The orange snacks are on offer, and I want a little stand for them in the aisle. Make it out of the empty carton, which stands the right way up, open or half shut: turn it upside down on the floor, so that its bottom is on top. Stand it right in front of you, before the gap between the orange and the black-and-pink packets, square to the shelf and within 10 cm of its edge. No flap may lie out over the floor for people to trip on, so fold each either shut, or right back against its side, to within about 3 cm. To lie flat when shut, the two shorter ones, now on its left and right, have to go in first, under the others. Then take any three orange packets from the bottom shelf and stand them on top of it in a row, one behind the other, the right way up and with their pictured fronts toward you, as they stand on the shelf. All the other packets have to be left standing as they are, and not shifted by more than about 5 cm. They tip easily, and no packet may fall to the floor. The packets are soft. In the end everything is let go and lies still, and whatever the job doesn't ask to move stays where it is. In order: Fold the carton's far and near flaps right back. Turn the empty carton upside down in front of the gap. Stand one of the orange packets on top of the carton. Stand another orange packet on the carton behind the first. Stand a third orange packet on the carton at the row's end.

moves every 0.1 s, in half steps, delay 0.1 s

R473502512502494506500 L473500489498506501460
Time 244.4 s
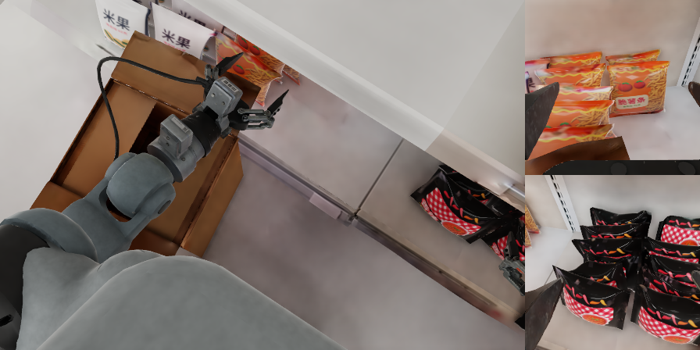C577 R614707270518557580597505475102e568663128 L507703345562522575577500436101e398681221

R447504524502490512500 L445500478495512504460
R435506532503486513500e542472503 L427502476494512505460
R433504533503486513500e554460502 L428498474495512504460
R435512526500486513500 L428500474495512504460
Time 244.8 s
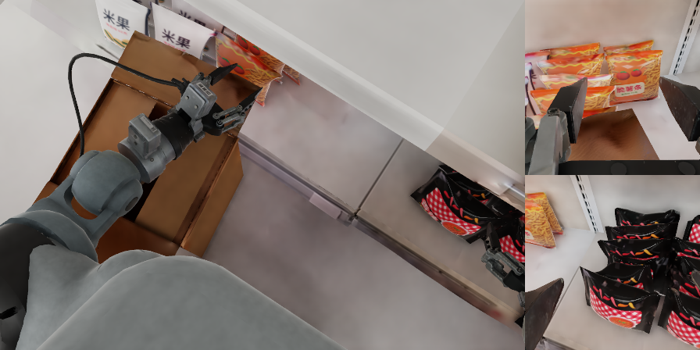C577 R605707275508556582597513482102e572661129 L497703341568525569571499430053e389672218

R434508527503486513500 L428502474495512504460
R436504530504488515500e546476514 L427504476494512505469
R436506530504488515500e557468517 L427506476494512505483
R438510526502486512500 L427502476497512505500
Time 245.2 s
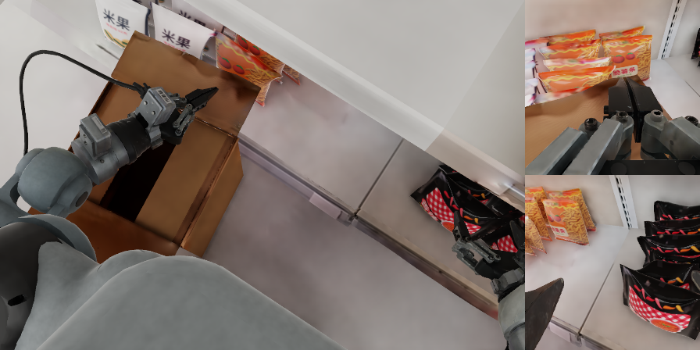C577 R591708281494554584597524491102e580657131 L483703335574528561564497423001e381658215

R437510527503486513500 L425504477495510507500
R436506530503486513500e535500528 L425506477494510505500
R436506530503488513500e537500531 L427504476494512505500
R440506528502488512500 L425506477494512505500e480444498
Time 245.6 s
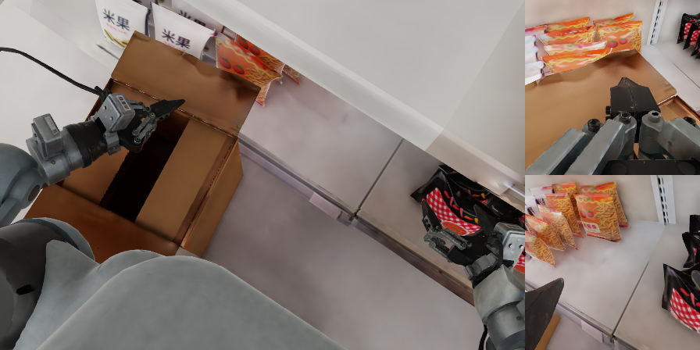C577 R578710286481551584594533501102e587657136 L469703329579532553557496418000e377646212

R438508529502486514500 L425502477495512504500
R436506530504486515500 L425504477494512505500
R439506530504488515500e516524534 L425504477494510505500
R436506530503488513500e518522537 L427504478495510504500
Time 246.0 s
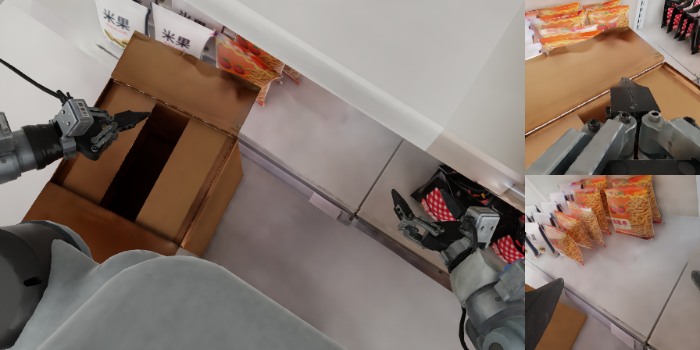C577 R565711292468547582590542511102e589662142 L456703323583536543549494413000e373637212

R438506529503486513500 L425504477494512505500
R462504517502492509500 L454502489495506504500
R466506518501494507500 L454502489497506503500
R448506526503490510500e510522536 L444500477497512503500
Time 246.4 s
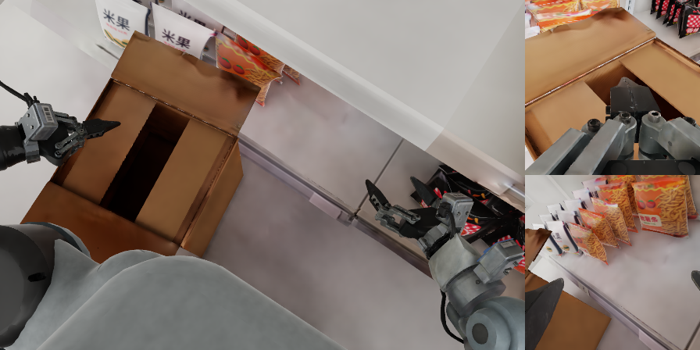C577 R555712297459543580585549518102e591667149 L444703319585539536542492410000e372631213

R435504529504486515500e511526543 L425504477495510504500
R438508529503486513500 L427504476495510504500
R438508529503488513500 L428506474494512505500
R438508529502488514500 L430506473494512505500
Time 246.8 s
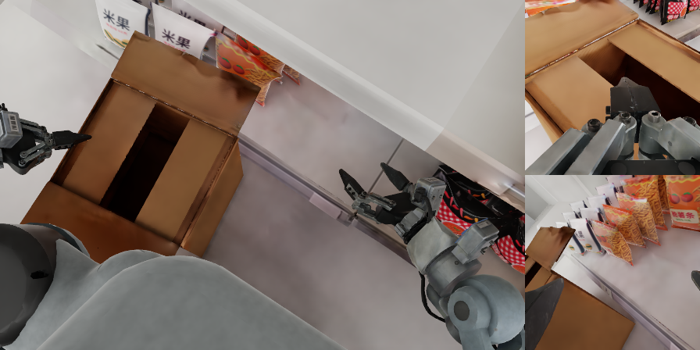C577 R542713303448536577578556527102e591674157 L431704313587542527534490406000e370627215

R438508529502488514500e503526550 L433510468495510504500
R439506530503488513500e507522552 L435514463494510502500e485460529
R438508529503486513500 L438516464494510502500e481452540
R436506530503486513500 L438522455492512506500
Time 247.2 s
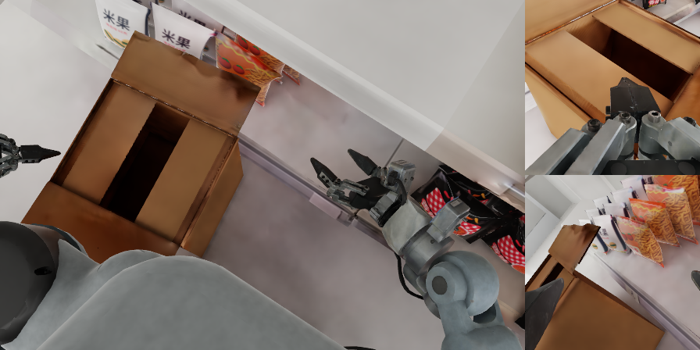C577 R529714308438528573569563535102e589680166 L419705306588544517525487404000e368623220

R439510530503488513500 L441522453494512505500
R439508530503488513500 L444520456494510502500
R438510529503488513500e495520559 L449532459494510502500e490486532
R438508529503486513500e498516562 L456542461495510504500e487490537
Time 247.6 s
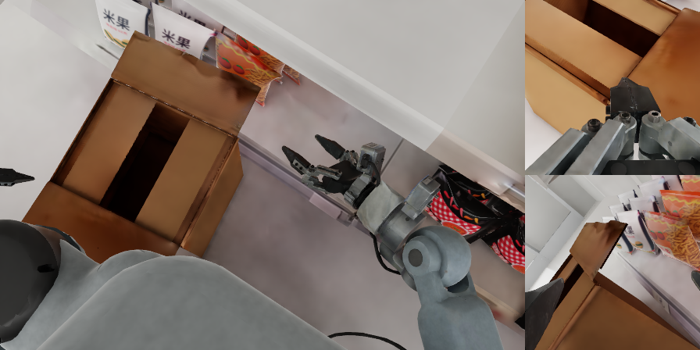C577 R516715314429520567559569543102e586687177 L407710296588547507517484403000e366619224

R443512525502486512500 L462542459493510504500
R467508517501494507500 L476526475496504501500
R476508515500496506500 L492526491498502501500
R472504516502494506500 L499532490e494504521
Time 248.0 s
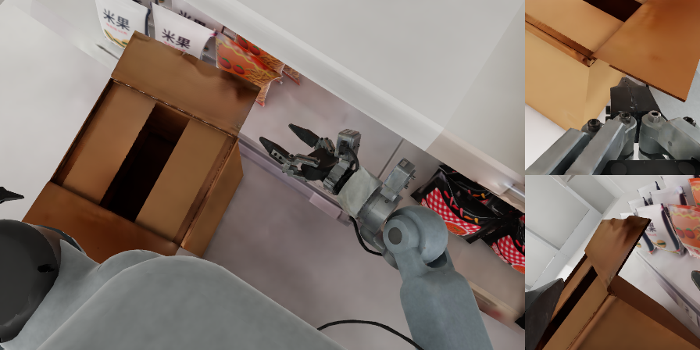C577 R507716319423513562551572547102e584690186 L402717290588548501512481402000e364619229

R469502513502494506500e500504534 L502532490498504501500e494502524
R478506511501496504500e505500527 L501526489
R482506510500496503500 L500522494
R485502507501496504500 L500518497
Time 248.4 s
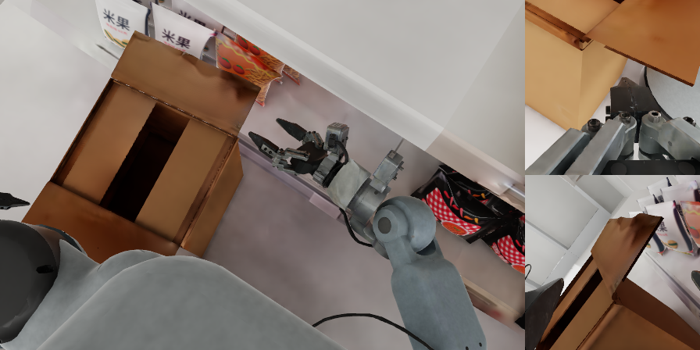C577 R502717321420510560546573550102e583691191 L402722288587549499510481402000e363621232

R487500506 L500516497
R487504506501498502500 L500516494e496498517
R487502506500496503500 L500516494500502500500e496498519
R487502506 L500514494
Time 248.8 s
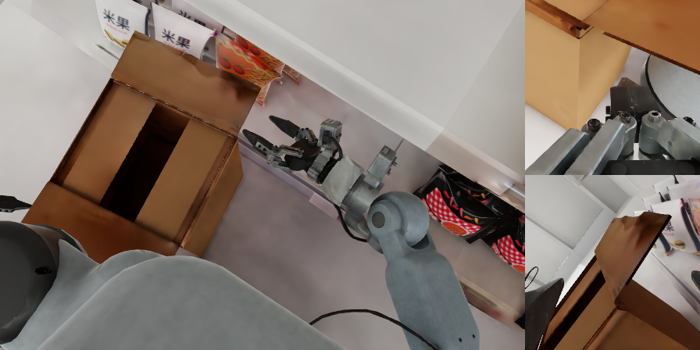C577 R499717322419507558544574551102e582692194 L402725287587549499510481402000e363622234

R494500505 L500508500
Re506496508
Re508494506
hold
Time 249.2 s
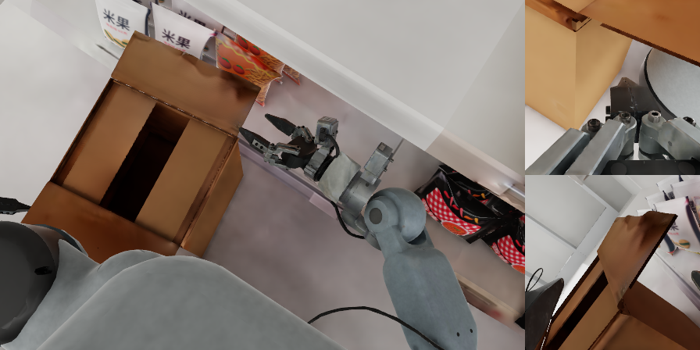C577 R497717323418506557542575552102e582692196 L402727286587549499509481402000e363622235

hold
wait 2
R473502512 L522518492
R447502524 L545534485
R453496516 L540522485
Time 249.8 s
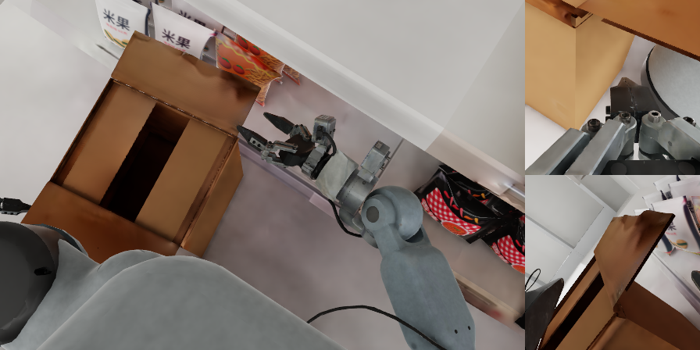C577 R495718325419507557543574551102e581693197 L404730286587550499510481402000e363623235

R459500516 L541522486
R448504526 L548536483
R453498516 L540524485
R485466504 L514474486
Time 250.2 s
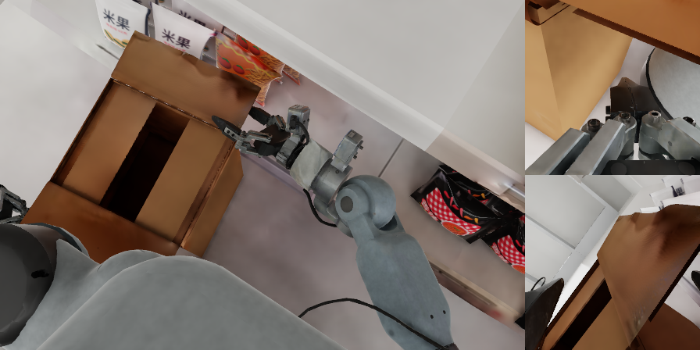C577 R485717329418507557542575552102e576695202 L413736283587549499509481402000e364625232

R503438503 L496436483
R495410491 L496420483e511446457
R488412479e526488491 L502418490e514452454
R479426460e527486480 L514418507
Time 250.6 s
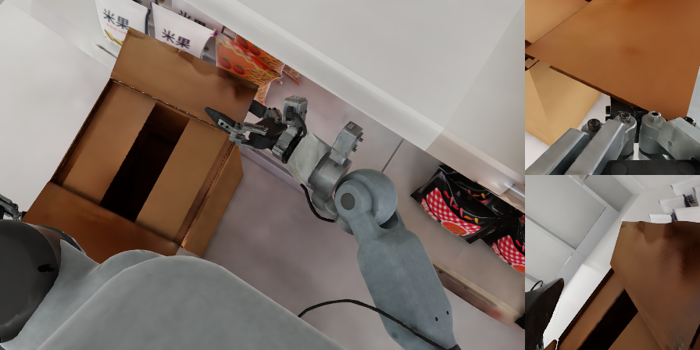C577 R484706328419508558543575550102e577695202 L413724280587549498509480402000e365618227

R470438446 L519420516
R463458434498496501500 L526432531499496498500
R460474431493494498500 L529444541497492497500e509494477
R471484451493494498500e522486489 L522464529500494497500e508510475
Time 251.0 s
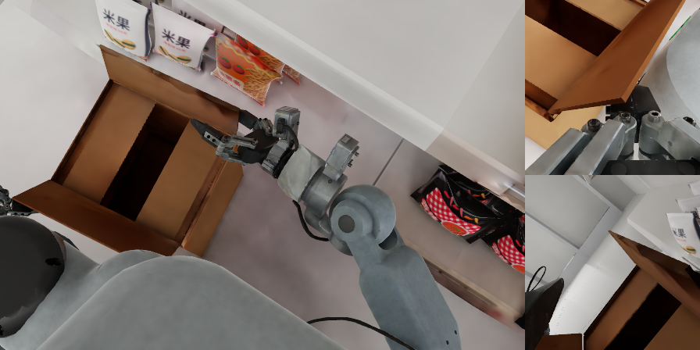C577 R479697318418509557543575550102e581693196 L417710285587549500512479403000e367610223

R473496452494494500500e528484492 L525476542502492496500
R472516445492496496500 L529482556499488496500
R472514455493496498500 L525486545502492496500
R475524461493494498500e515490496 L522504542502492496500
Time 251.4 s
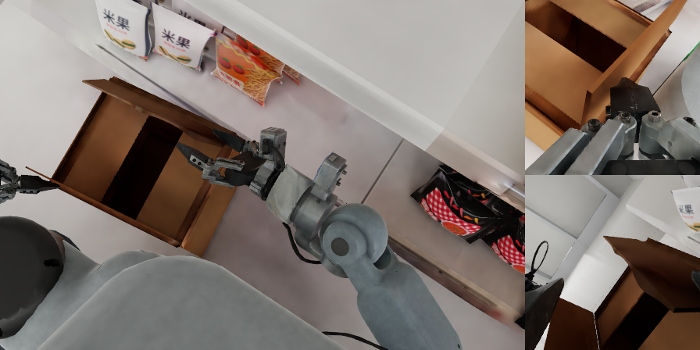C577 R474698309417514554543577547102e584691193 L421705293588547506517479404000e367612222

R479544463489496496500e517488499 L527518553500488494500
R484538469492496496500 L522514542499490496500
R489536481493496498500 L517528533499490496500
R491548487492498496500 L518546537500488494500
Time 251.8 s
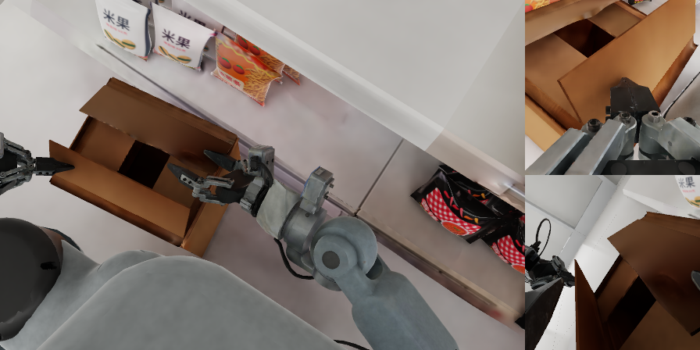C577 R471705303416519551544578544102e586690192 L426709302589545512524479405000e365617226

R491540489495498497500 L514536525500492497500
R520508480493498504500e530478495 L506530510
R549486471492498509500e552460477 L504532507
R565482471495500510500 L504536507
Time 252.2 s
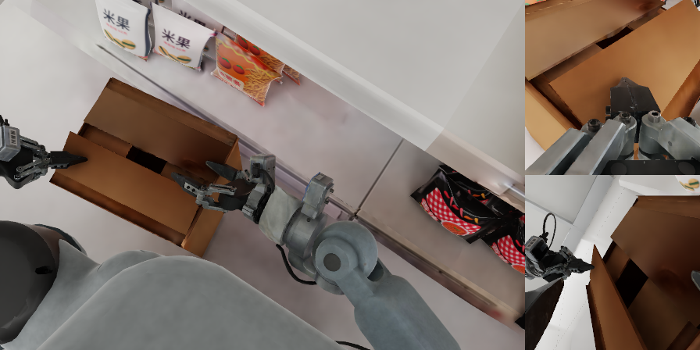C577 R473710299415521549543581540102e588688191 L428716307589543516528479406000e365622229

R540482479496500508500 L501524504500498497500
R539492475494500508500 L475504514500498500500
R546494461492500512500 L448488526e492486528
R558502456492502512500e539452456 L435482534500500503500e490478535
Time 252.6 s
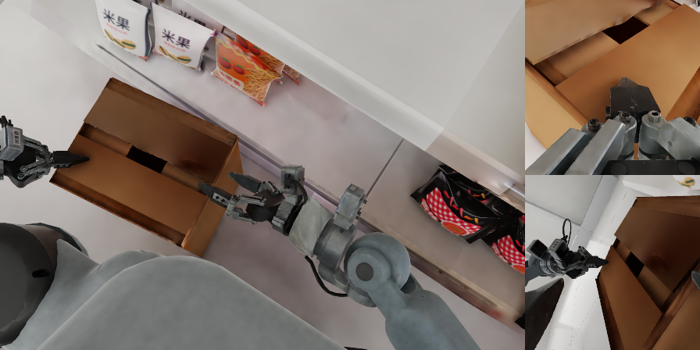C577 R483707294414517548537586536102e596681184 L426719309589542517528479406000e364625232

R532500473495500507500e529466478 L455492518
R510530481495498507500 L461510520498498504500
R500550479493498514500 L460522526
R503574476488500513500 L455526533500498503500
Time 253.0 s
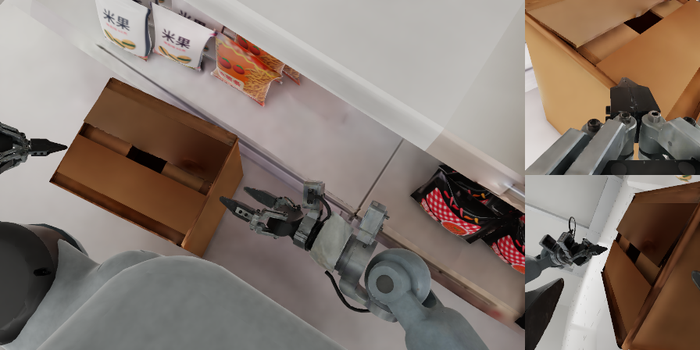C577 R489710288413513547531589533102e599676180 L416719314588544516528479406000e363624238

R495576488489502512500 L475542524500498506500e495512541
R487576500491502511500 L499558514e498518538
R484576503491500511500 L512564508
R491554502492500506500 L508546504
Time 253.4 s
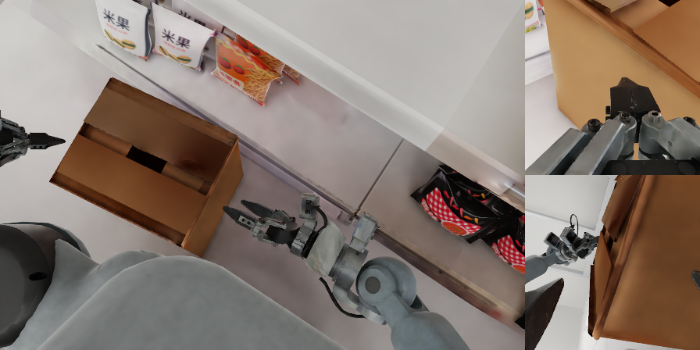C577 R488724287412508547523594527102e595681181 L413728319587546517529479407000e362628246

R493556504492500506500 L507546505500500503500
R487562503493500511500 L508558506
R486578502491500511500 L514564507497500503500
R492560499491500508500 L508546504
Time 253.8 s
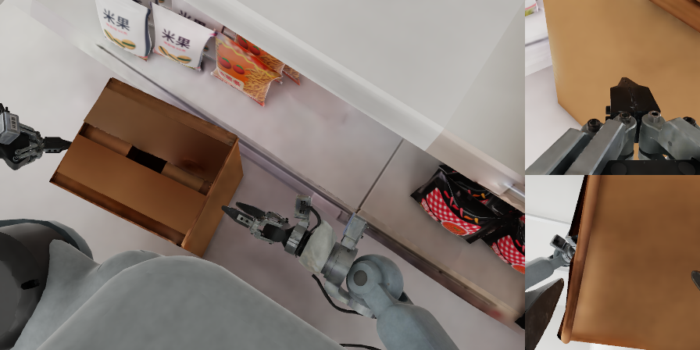C577 R486735288411504546517596523102e590686185 L415739320586548517529479407000e363635250

R491558502492500506500 L508546506e510544499
R487564503492500509500 L509558508500500503500e516558500
R487574503491500511500 L512562511
R493558501492502506500 L509544508
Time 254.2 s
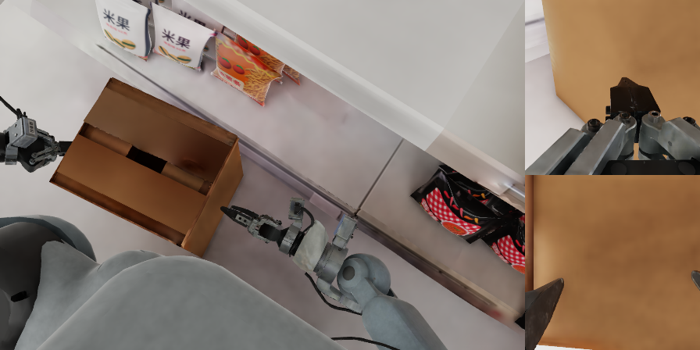C577 R484747289411501546510598518102e583691191 L417750321586549516529479407000e365644252

R494550500494502505500 L507538505500498503500
R492542499495500507500 L505536503
R490540501494500505500 L507532502
R494534500495500504500 L504528502e515534496
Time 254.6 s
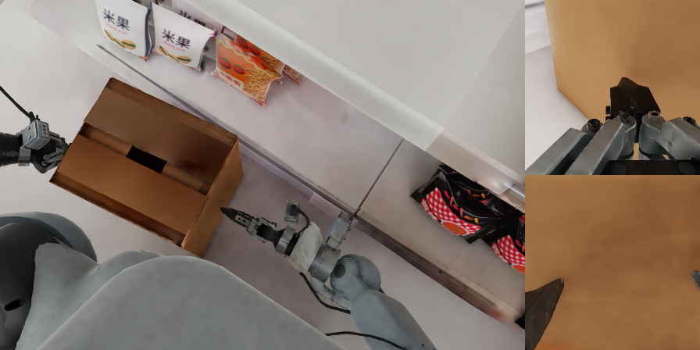C577 R482756290412499547506599514102e577695195 L419758323585550517530480407000e367650254

R494526500 L504524502e512530492
R496522498497500503500 L503518503
R497516500 L503514503
R496514501497500503500 L502514499
